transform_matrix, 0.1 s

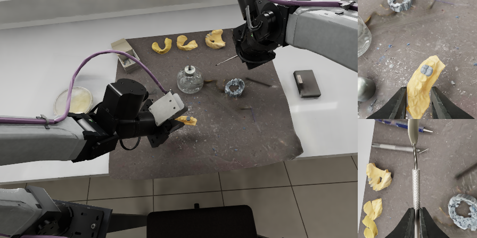R 480 -92 117, 52 4 -85, -73 -49 -47, 5. L 275 70 64, 44 -63 -64, -82 -57 0, 23. Camera 53 -2 566, 41 12 -90, 15 -99 -7
right matrix: 0.438 -0.734 0.519 0.480 -0.869 -0.493 0.035 -0.092 0.230 -0.466 -0.854 0.117; gripper: 0.005
left matrix: 0.364 -0.822 0.438 0.275 -0.529 -0.570 -0.628 0.070 0.766 -0.003 -0.643 0.064; gripper: 0.023

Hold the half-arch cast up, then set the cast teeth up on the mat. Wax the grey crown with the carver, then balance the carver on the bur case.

right matrix: 0.429 -0.758 0.491 0.474 -0.856 -0.515 -0.047 -0.129 0.289 -0.400 -0.870 0.111; gripper: 0.000
left matrix: 0.364 -0.822 0.438 0.275 -0.529 -0.570 -0.629 0.070 0.766 -0.003 -0.643 0.064; gripper: 0.000
